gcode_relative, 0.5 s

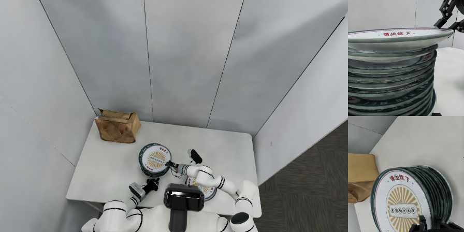R 340 75 171, 35 56 -75, -38 -65 -67, 18. L 290 136 35, 76 -55 -35, -59 -81 0, 0. Camera -94 24 1387, 54 3 -84, 8 -100 2

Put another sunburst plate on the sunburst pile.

T1 G91 G1 X4.6 Y8.3 Z-8.3 A12.3 B-6.9 C-0.8 S0.0
T2 G91 G1 X0.8 Y1.0 Z-0.1 A0.0 B0.0 C0.4 S0.0
